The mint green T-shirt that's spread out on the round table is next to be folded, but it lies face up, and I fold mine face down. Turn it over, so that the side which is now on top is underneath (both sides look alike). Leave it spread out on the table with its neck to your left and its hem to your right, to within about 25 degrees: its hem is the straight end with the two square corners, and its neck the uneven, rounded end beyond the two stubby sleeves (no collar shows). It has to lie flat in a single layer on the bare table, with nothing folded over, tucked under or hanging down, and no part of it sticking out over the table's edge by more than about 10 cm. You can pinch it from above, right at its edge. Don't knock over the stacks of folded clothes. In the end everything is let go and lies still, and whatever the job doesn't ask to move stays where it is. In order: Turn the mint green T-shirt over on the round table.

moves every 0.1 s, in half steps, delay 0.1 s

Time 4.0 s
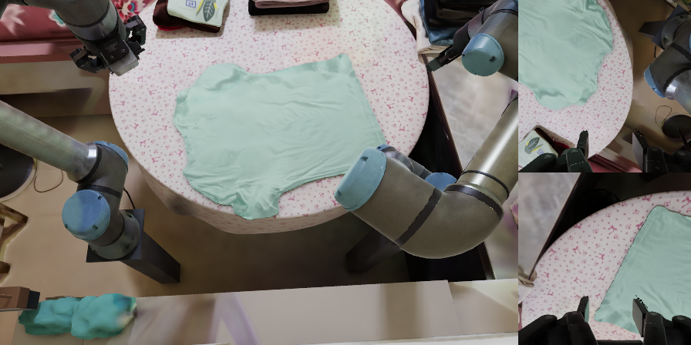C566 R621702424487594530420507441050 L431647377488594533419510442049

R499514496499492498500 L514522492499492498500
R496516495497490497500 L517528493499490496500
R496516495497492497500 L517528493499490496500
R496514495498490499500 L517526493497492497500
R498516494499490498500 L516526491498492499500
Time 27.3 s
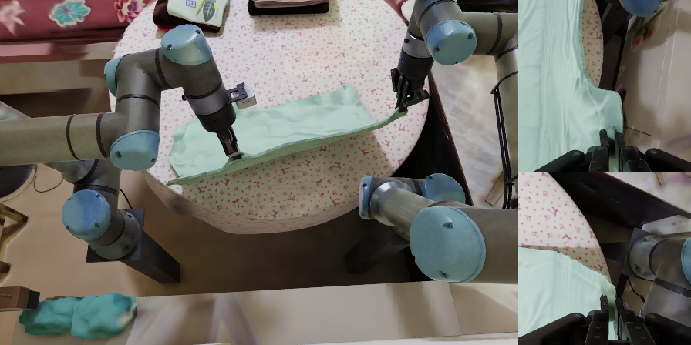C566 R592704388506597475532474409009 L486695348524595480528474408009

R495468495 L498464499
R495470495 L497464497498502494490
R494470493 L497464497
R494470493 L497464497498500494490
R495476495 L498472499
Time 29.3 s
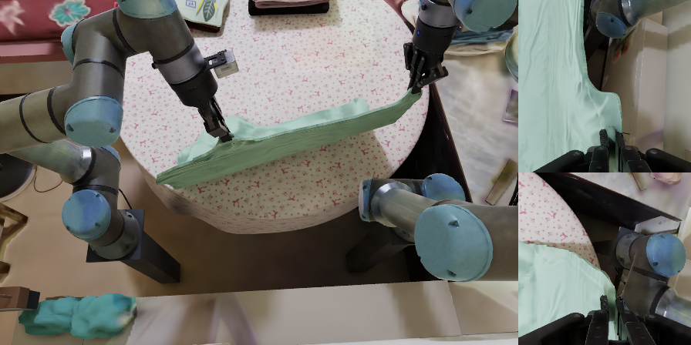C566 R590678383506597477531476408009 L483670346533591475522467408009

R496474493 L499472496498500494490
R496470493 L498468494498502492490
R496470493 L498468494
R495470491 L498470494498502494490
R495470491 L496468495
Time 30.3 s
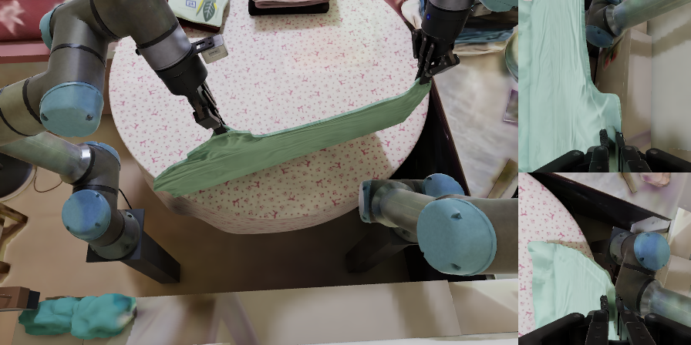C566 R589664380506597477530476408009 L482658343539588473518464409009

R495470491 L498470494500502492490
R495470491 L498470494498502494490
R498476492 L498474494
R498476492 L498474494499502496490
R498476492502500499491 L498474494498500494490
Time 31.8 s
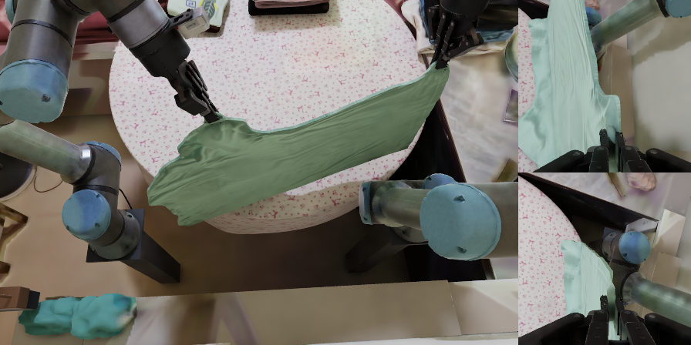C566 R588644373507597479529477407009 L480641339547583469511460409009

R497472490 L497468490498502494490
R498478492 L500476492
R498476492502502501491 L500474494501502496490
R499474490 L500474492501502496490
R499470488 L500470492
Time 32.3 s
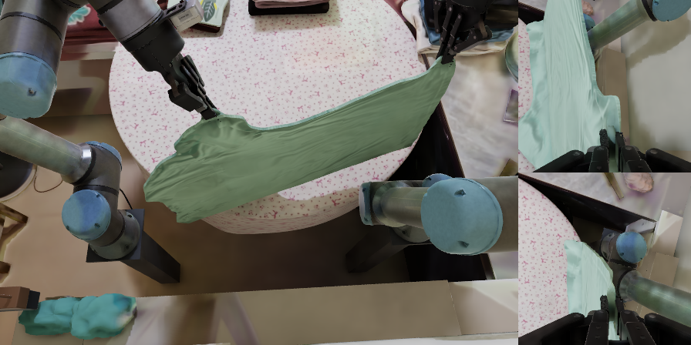C566 R587638371507598480529479406009 L480636338549581468509459409009

R499472488 L499470490498502494490
R497472490502500499491 L498470492
R497470490 L499472490498502494490
R498476492 L498474494
R500476492502500499491 L500478492
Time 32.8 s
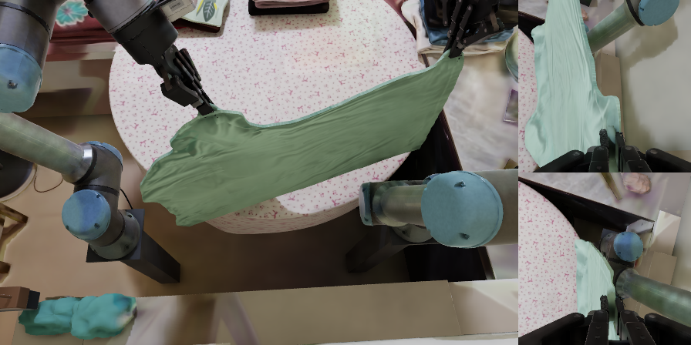C566 R587631369507598482528481406009 L479630336551580467507458409009

R499476490 L500472492499502496490
R499470488502502501491 L499472490
R499472488 L500470492498502494490
R499472488502502501491 L499472490
R499472490 L502470491500502494490
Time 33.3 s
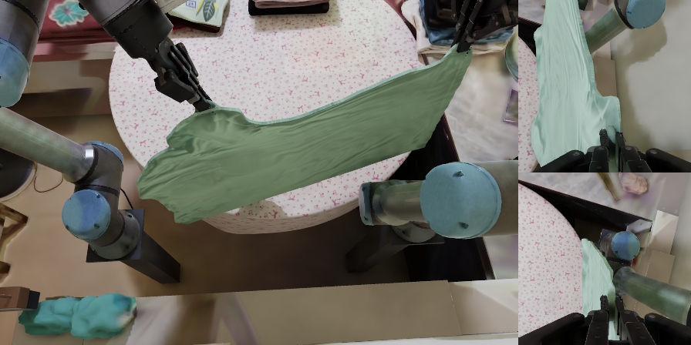C566 R587625366506598484527483405009 L479624334552578465505457410009

R500476492 L500474492
R499488496 L501486496
L499494498
hold
hold
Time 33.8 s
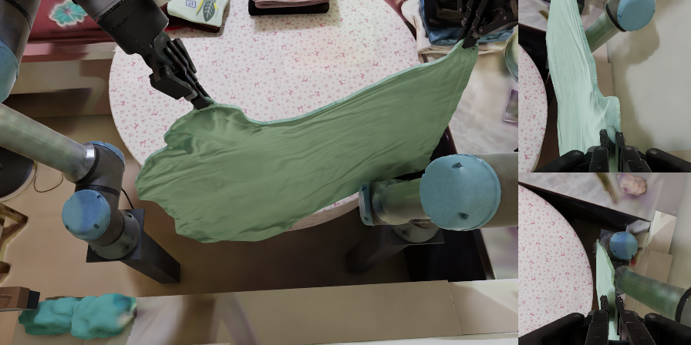C566 R587621365506599485527483405009 L479621333553577465503457410009

hold
hold
hold
hold
hold
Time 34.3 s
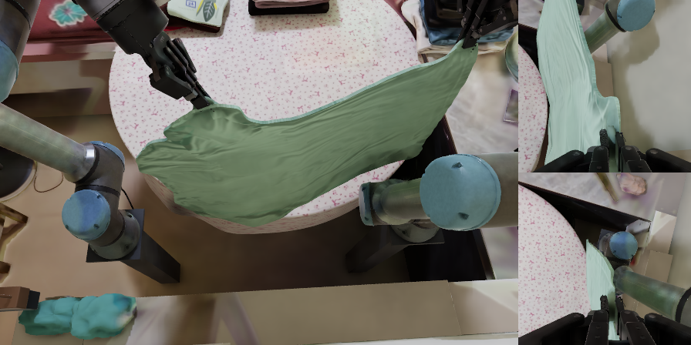C566 R587621365506599484527483405009 L479621333553577465503457410009

hold
hold
hold
hold
hold
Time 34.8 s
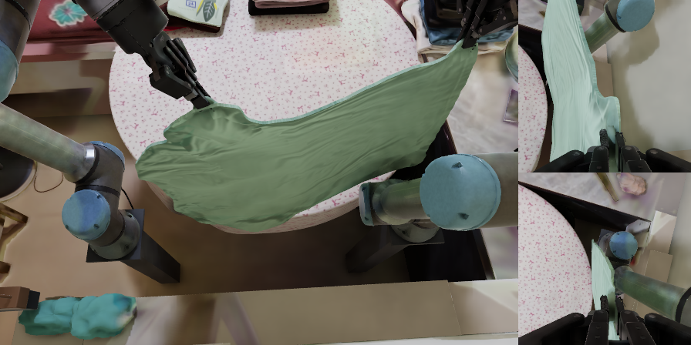C566 R587621365506599484527483405009 L479621333554577465503457410009

hold
hold
hold
hold
hold
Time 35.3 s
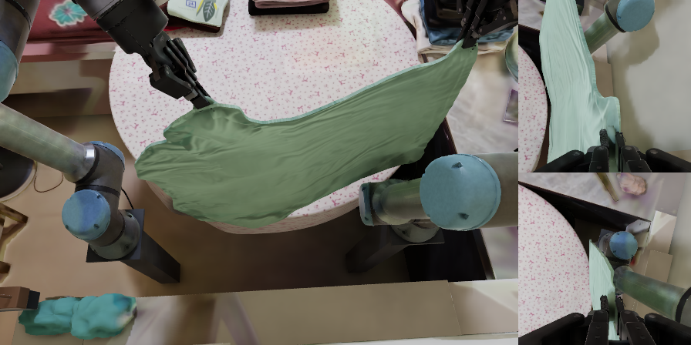C566 R587621365506599484527483405009 L479621333554577465503457410009

hold
hold
hold
hold
hold
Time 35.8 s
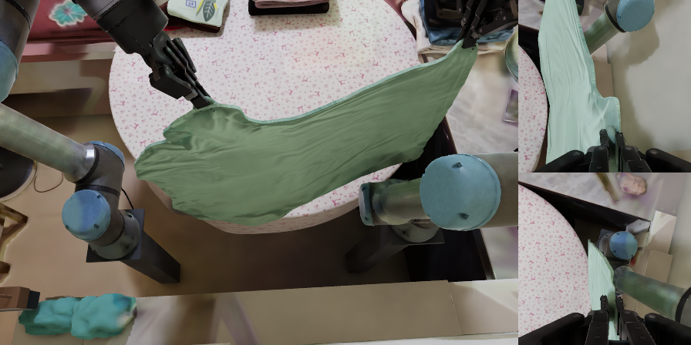C566 R587621365506599484527483405009 L479621333554577465503457410009

hold
hold
hold
hold
hold
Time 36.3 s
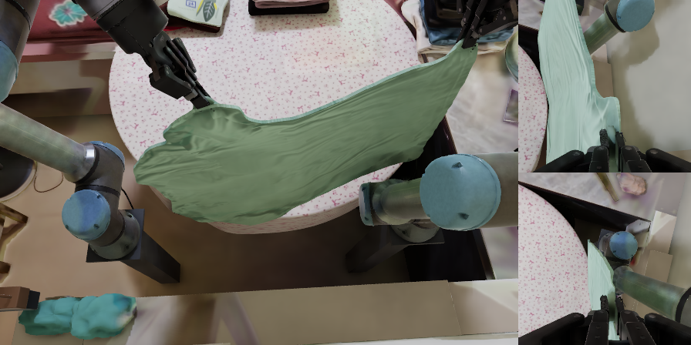C566 R587621365506599484527483405009 L479621333554577465503457410009

hold
hold
hold
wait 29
R500508508 L500510508501500502490
R500518516 L499518517501500504490
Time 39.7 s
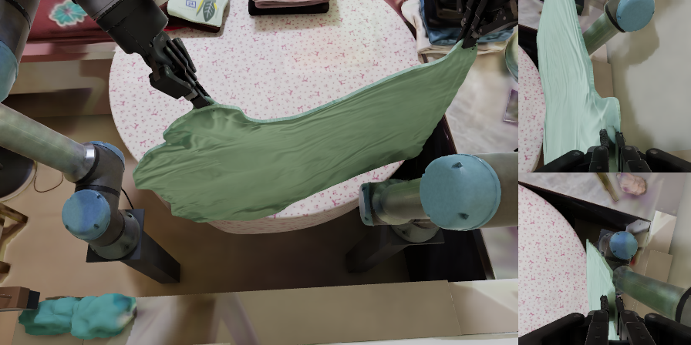C566 R587621365506599484527483405009 L479621333554577465503457410009

R500524521 L498524523504500505490
R500524521502500499491 L500524523504498505490
R499520519 L500522521504498505490
R499514519 L501518525504498505490
R501508518502502499491 L500512529504500507490
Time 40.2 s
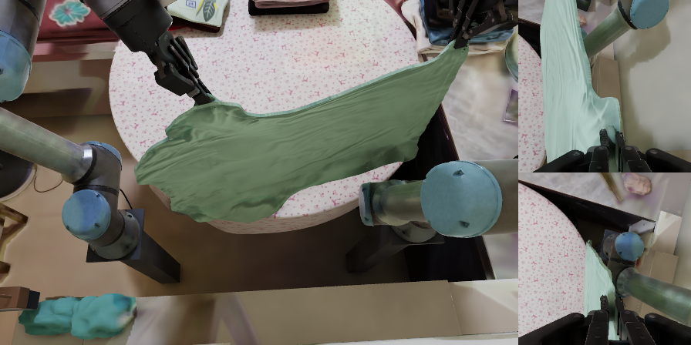C566 R587626369506599485527484405009 L479624337552579467505459409009

R502506520 L499508534506500507490
R502506520 L499508534505500505490
R501506518502502499491 L500508529505500505490
R501504518 L500506529504500505490
R500502516502504499491 L498504530504500505490
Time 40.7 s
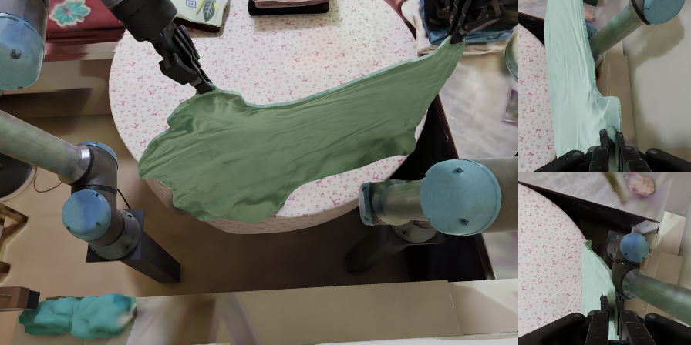C566 R587628374506599486526485405009 L479627345548583471507463407009

R503500518 L499504534505500505490
R503500518502504499491 L499502534505500505490
R503500518 L500502531505500505490
R500500516502504501491 L499502532
R501500518 L499504532505502503490
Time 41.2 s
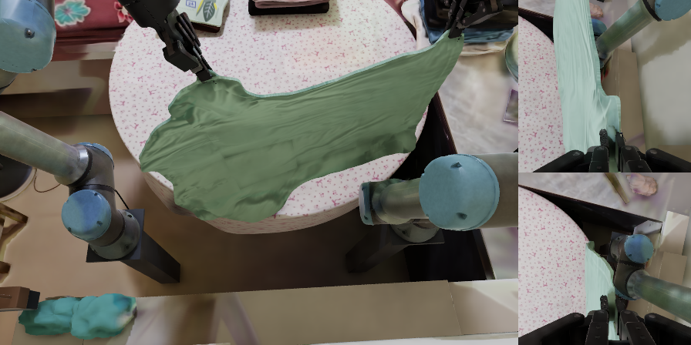C566 R587628377506599487524485404009 L478627351545585473508467406009

R501500518502504501491 L499504534505502503490
R501500518502504499491 L499502534505502505490
R500500516 L500502531505500503490
R501500518502504499491 L500502531505500503490
R501500518 L499504532505500503490
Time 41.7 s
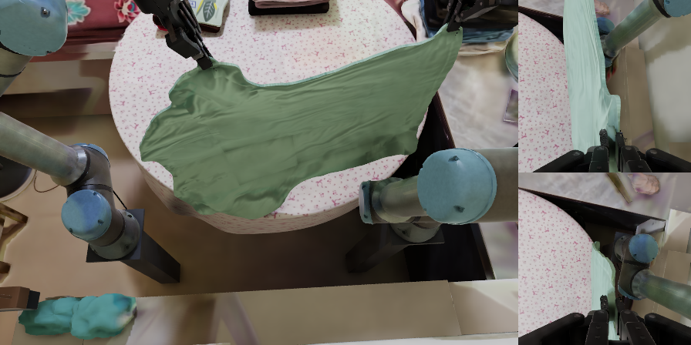C566 R587628382506599488521487403009 L478627359543587476507471405009

R501500518504504501491 L499502534505500503490
R501500518 L499502534505500503490
R500500516504504501491 L500502531505500503490
R500500516 L499504532505502503490
R500500516504504499491 L499504532
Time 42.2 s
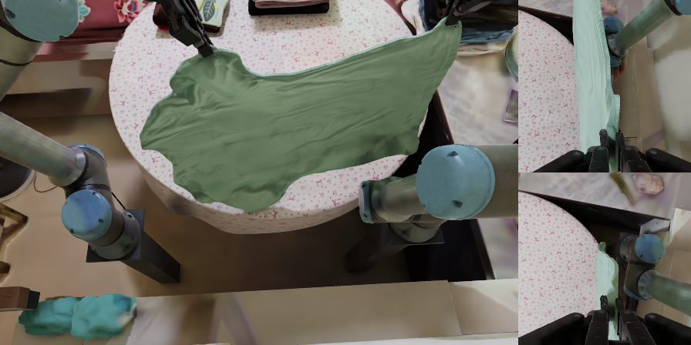C566 R588628386505599490519489402009 L478627366542589480508474404009

R501502518 L499504534505502503490
R501502518504504501491 L501502533
R503502518 L500502531505500503490
R500500516502504501491 L499502532505500503490
R500500516 L499502532505502503490
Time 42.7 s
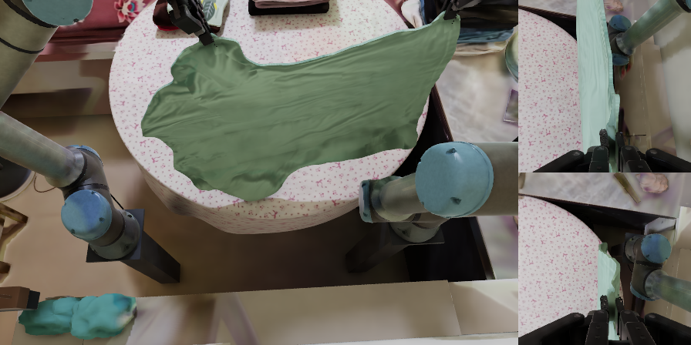C566 R588629390505600492516491402009 L477628373540590482507478403009

R501500518502504499491 L499504534505502503490
R501500518504504501491 L499504534
R500500516 L500502531505500503490
R500500516 L499502532
R500500516502502499491 L500502531505502505490
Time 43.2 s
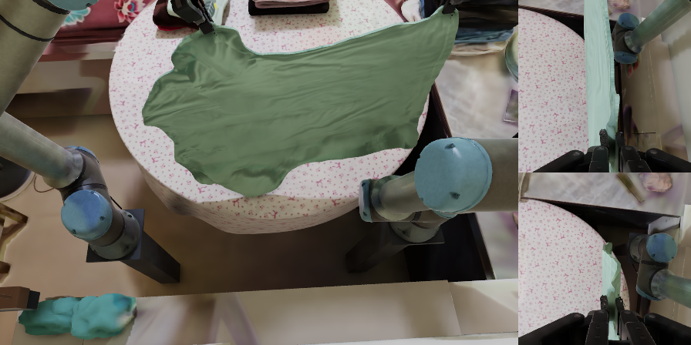C566 R588629394504600494514493401009 L477628381539591485507481402009

R502500520502504501491 L499504534504502505490
R501500518 L499504534505502505490
R501502518 L499504532
R500506516502502499491 L499506532503502503490
R501510518502504499491 L500510531503502503490
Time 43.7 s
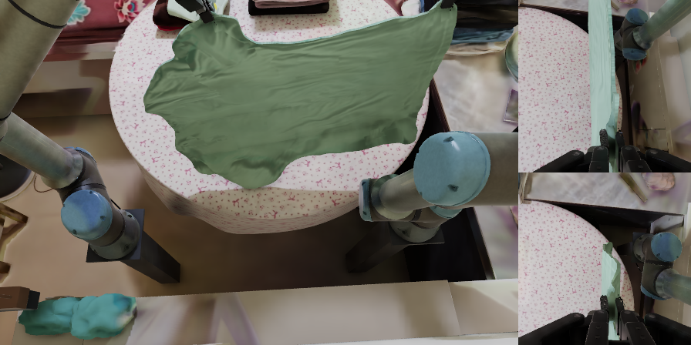C566 R589629398504600495512494401009 L476628388536592488506485401009

R501514518 L500512531504502505490
R500514521500504500491 L500512531504502505490
R499512519 L500512529
R499516519 L499516527501502504490
R499522517501502502491 L499518525501502504490
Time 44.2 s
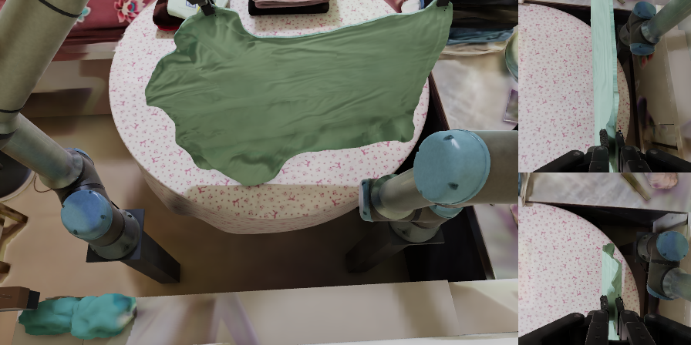C566 R589632402504600495510495401009 L476631395533594490505487401009

R499526519 L499522527
R499524519501504502491 L499520527503502503490
R499522517 L501520525
R499524517498504501491 L501520525504502505490
R499524517 L501522525
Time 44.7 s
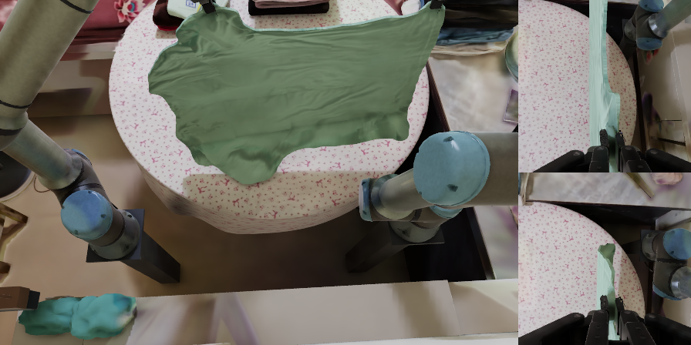C566 R588638406503600495508495400009 L476635400531595491504489401009

R499526519 L499524527502502506490
R499526519500502500491 L499522525
R499524517 L501520525501502504490
R497524513500504500491 L500520521501502504490
R499528513 L500522521
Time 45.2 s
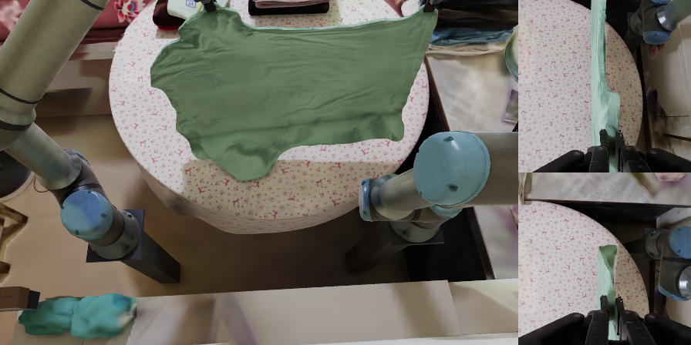C566 R588644410503600494506494400009 L476639406528596491503490401009

R499530511498502501491 L500522521501502504490
R499530513 L500524521
R499526511498502501491 L501522518501502504490
R499526513 L501522518
R499526511 L501520518501502504490
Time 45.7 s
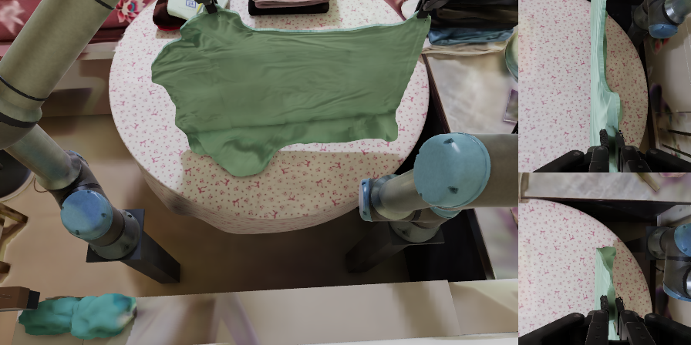C566 R588650413503600493505492400009 L475644410525596492502491400009

R497530511498502501491 L499522519
R496530509 L499522519501502504490
R498528509 L500522516
R499528511500502500491 L500522516501502504490
R498526509 L500520516
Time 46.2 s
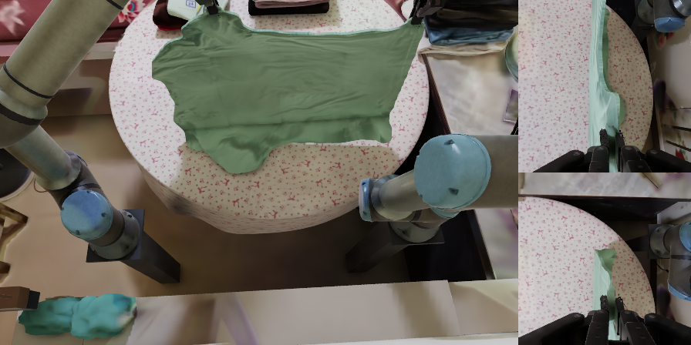C566 R588657416503600491503491400009 L475648414523597492501492400009

R498524509498502501491 L500520516499502504490
R498522507 L500518516
R498520509 L499516513
R500520508500502500491 L499514513501500502490
R500514506 L502512508
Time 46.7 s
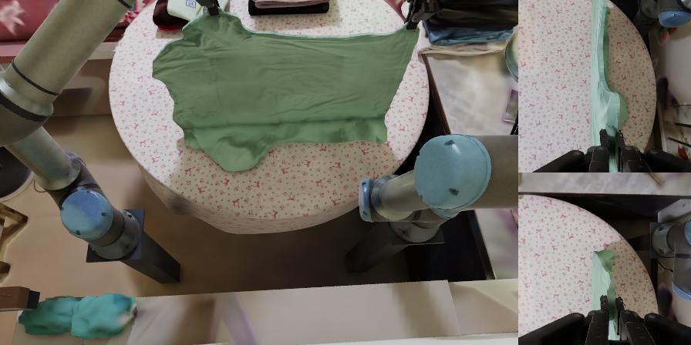C566 R587662418502600490502490401009 L475652417521597492500491400009

R499514504 L501512510501502504490
R499512504 L500512508
R499512504498502501491 L500512508
R499510504 L500510506
R499510502 L500508506
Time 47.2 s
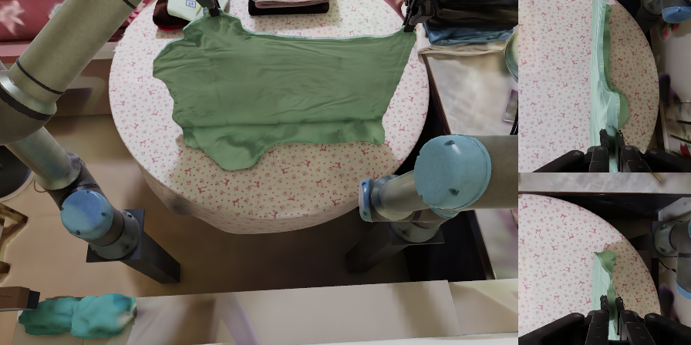C566 R587665419502599490502490401009 L475654419519598492499492400009

R499510502 L502508508
R499508502 L502508506
R499506504 L502508506
R501506502 L501508504501500502490
R501506502 L501506504
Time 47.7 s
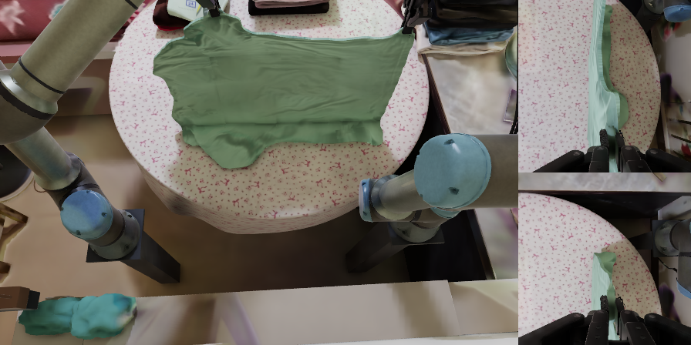C566 R587667419502599489501489401009 L475655420519598492499492400009

R501506502 L501506504
R499504502 L501506504
R499506502 L501506504
R499506502 L501506504
R501506502 L501506504501502502490
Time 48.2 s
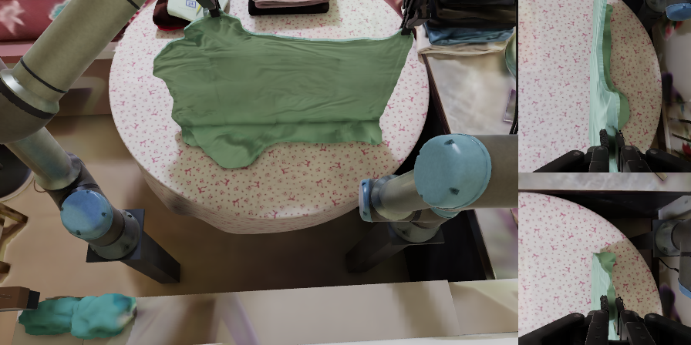C566 R587669420502599489501489401009 L475656421518598492499492400009

R501504502 L501506504
R501504502 L501504502
R499504502500502500491 L501504502
R499506502 L501504502
R499506502 L499504504
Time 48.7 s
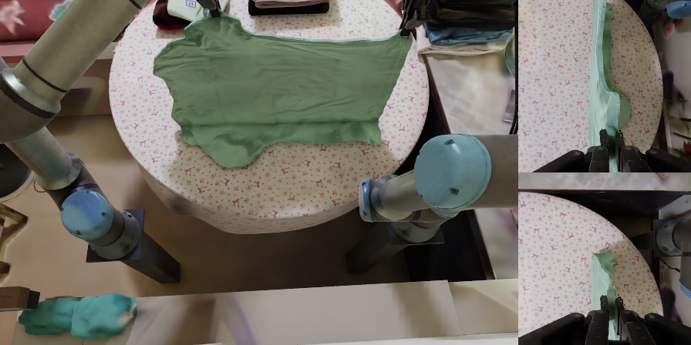C566 R587670420502599489501489401009 L475657422518598492499492400009

hold
hold
hold
hold
hold
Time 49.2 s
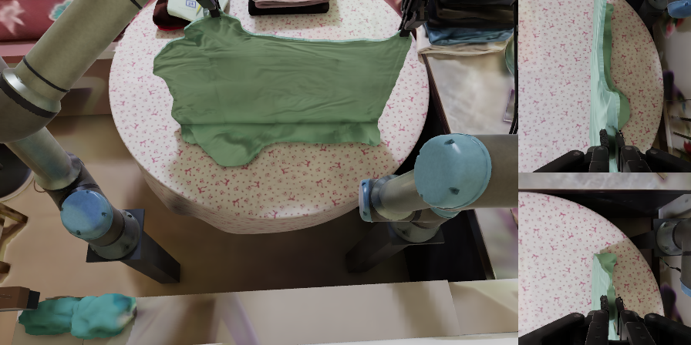C566 R587671420502599489500489401009 L475657422518598492499492400009

hold
hold
hold
hold
R501506510 L502506506
R500512521 L500510515501498502490
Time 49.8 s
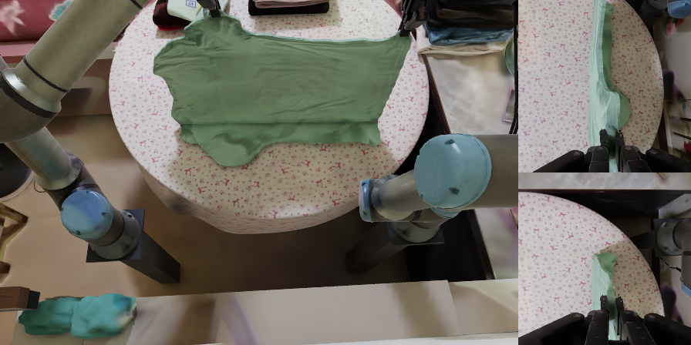C566 R587671420502599489500489401009 L475658422517598492499492400009

R500516529500498500491 L500514521
R500516529 L498512521501498504490
R500514523502496499491 L499510517
R500516523 L499510517501498502490
R499516525 L499512519501496502490
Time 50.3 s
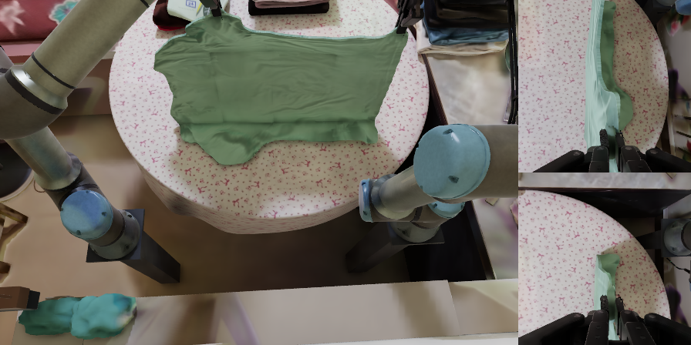C566 R587674426502599490502490401009 L475660426516598493500493400009

R500518529502498501491 L500514521
R499516527 L498514521501496504490
R500514523 L499510517
R500516521 L499512519
R500520521 L499514519
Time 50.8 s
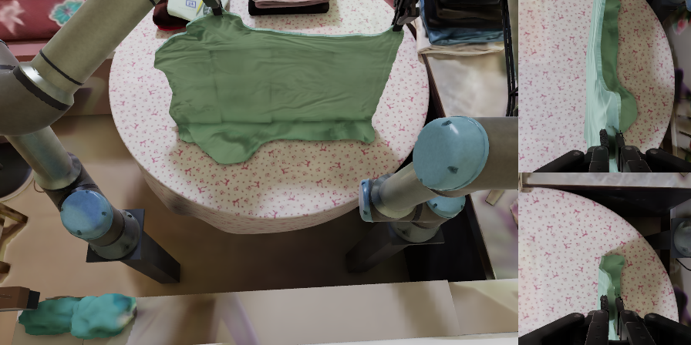C566 R586677432502600491503491400009 L475663430514599494502493400009

R500524523500498500491 L498518521501500502490
R500524523 L497520519
R499520519 L497518518501498504490
R499522517 L497518518
R499524517 L497520519
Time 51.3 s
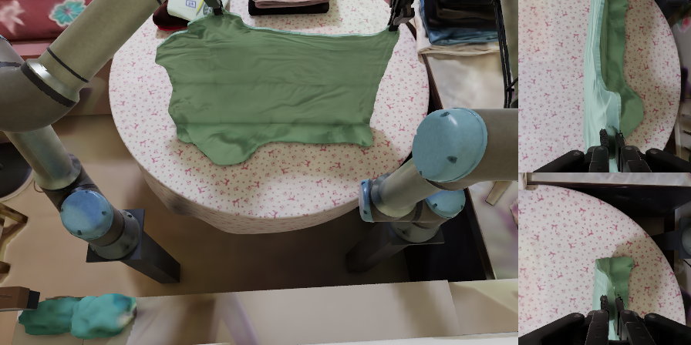C566 R586682436501600491504491400009 L475667434513599494503494400009

R499528519502500499491 L498522521501500502490
R499528519 L498522521
R500524515 L499520517
R500522515 L499520517501500504490
R500524516 L499522517
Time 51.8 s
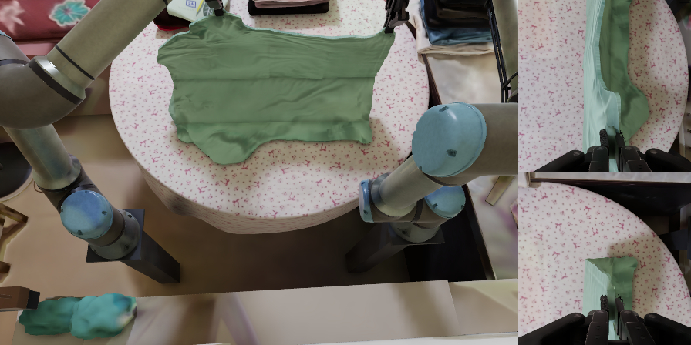C566 R586688441502600492504492400009 L474672439512599495503494400009

R499526519 L498522521
R499528519 L498522521
R500522516 L499520517501500502490
R500522516 L499522517
R501522518502500501491 L497522519501500504490
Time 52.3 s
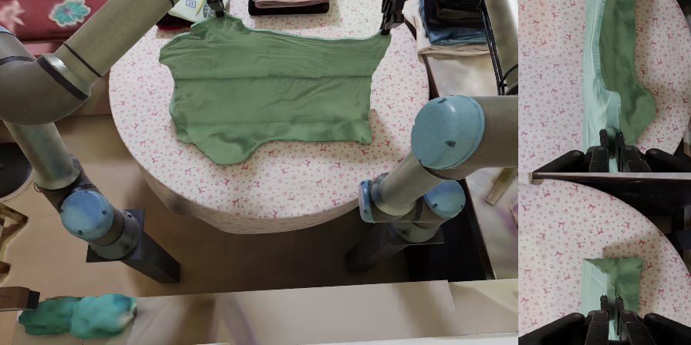C566 R586694445502600492504492400009 L474677443510599495503495400009

R500526521 L498524521
R500526521 L498524521
R500522516 L497520519
R500522516 L497522519501500502490
R501522518 L497522519
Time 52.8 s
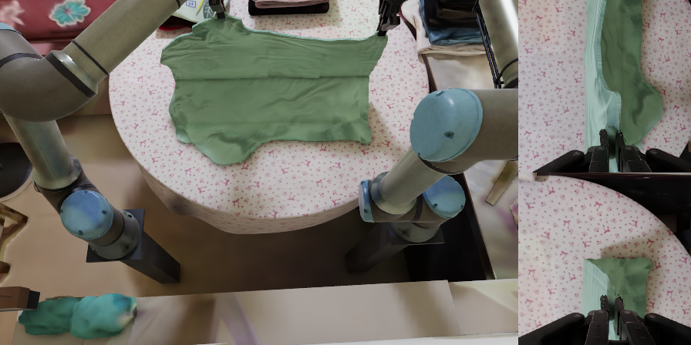C566 R585699449501600494504494400009 L474682448508600496503495400009

R500526521 L498526521501500504490
R500526521 L498526521
R499522517 L497522519
R500520516 L497522519
R499522519 L497522519501500502490
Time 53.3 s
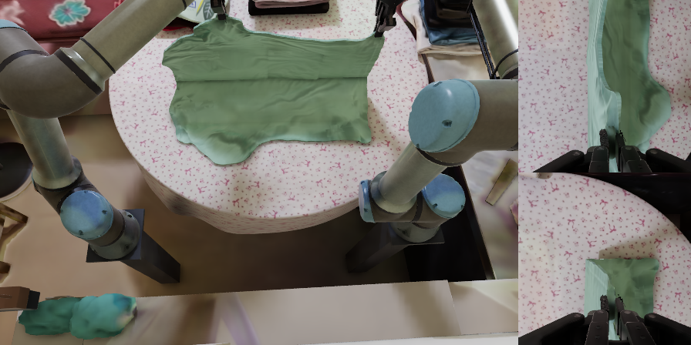C566 R585705453501600494504493400009 L474687452507600496503496400009

R500526521502500499491 L498524521
R500526521 L498524521501500504490
R500520516 L497522519
R500522516 L497522518
R501522518 L497522519
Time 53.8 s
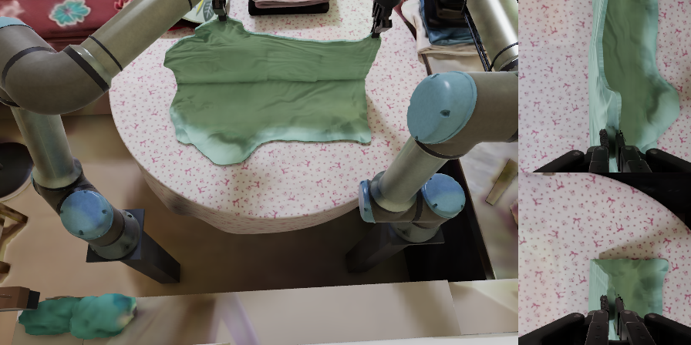C566 R585710458501600494504494400009 L474693457505600497503497400009

R500526521 L497526519
R500526521 L498526521501500502490
R501522518 L499522517
R500522516501500502491 L499522517
R501522518 L499522517501500502490
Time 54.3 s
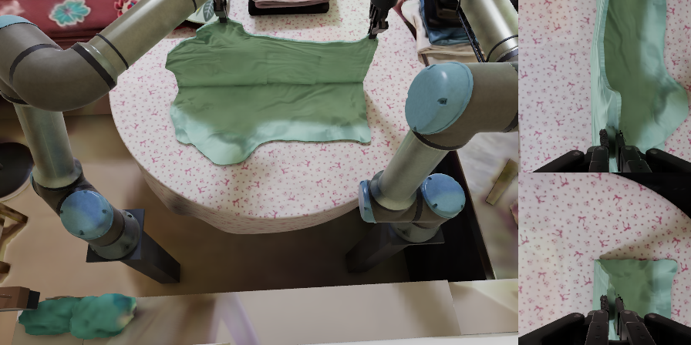C566 R585715462501600495504494400009 L473698461504600497503497400009

R500526521 L499526517
R500526521 L499526517
R500522516 L498522515
R500522516 L498522515501500502490
R500522515 L497522513
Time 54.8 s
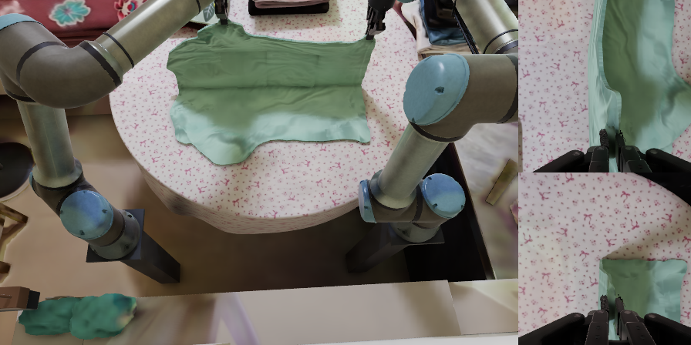C566 R585720466500600495504495400009 L473703465504600497503497400009

R500522516 L496522516
R500520515 L497520513
R499518513502500499491 L497518513
R501516512 L497516511501498502490
R500512508 L496514509
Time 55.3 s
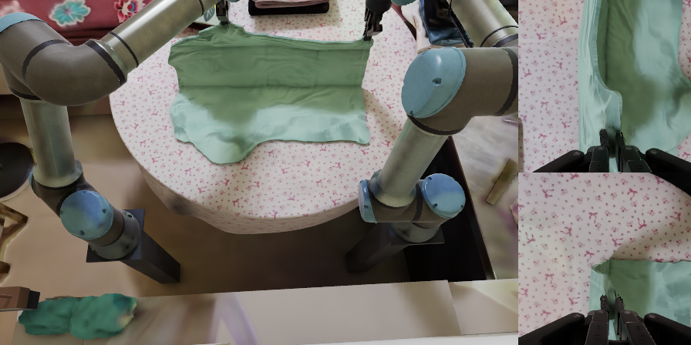C566 R584725470500600496504496400009 L473708468503600497503497400009

R502512508 L496512507
R502510508 L498512507
R501512510 L496512507
R500510508 L498510507
R502508508 L498508507
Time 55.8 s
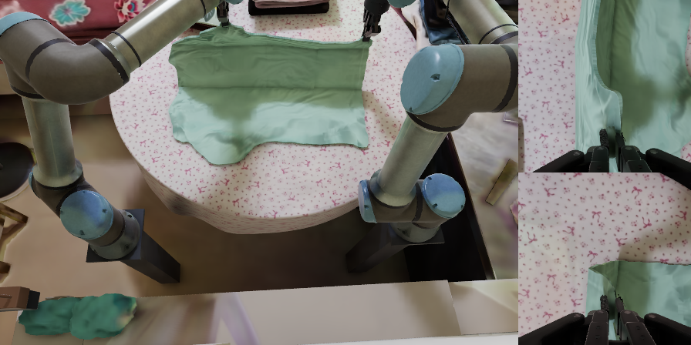C566 R584728471500600496504496400009 L473710469502600498504498400009

R502506506 L498508507
R502506506 L498506507
R502506506 L498506507
R502506506 L497506505
R502506506 L497506505501500502490
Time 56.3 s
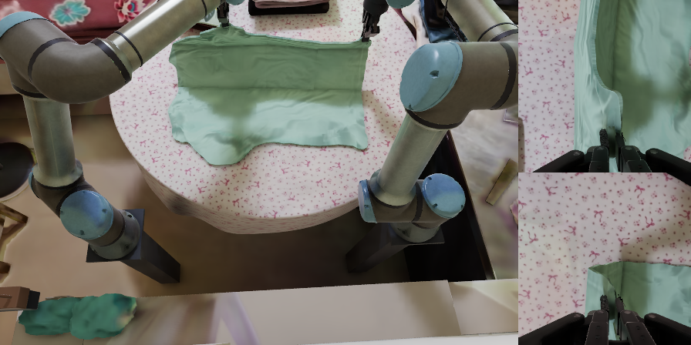C566 R584729473500600496504496400009 L473712470502600498504497400009

R501504504 L497504505
R501504504 L497506505
R501504504 L497504503
R501504504 L497504503
R501504504 L497504503
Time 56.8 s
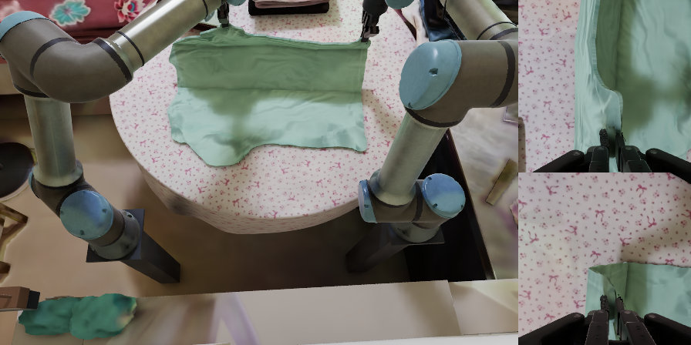C566 R584730473500600496504496400009 L473713471502600498504498400009

R502504506 L497504505
R502504506 L497504505
R501504504 L497504505
R501504504 L499504504
R501504504 L499504504
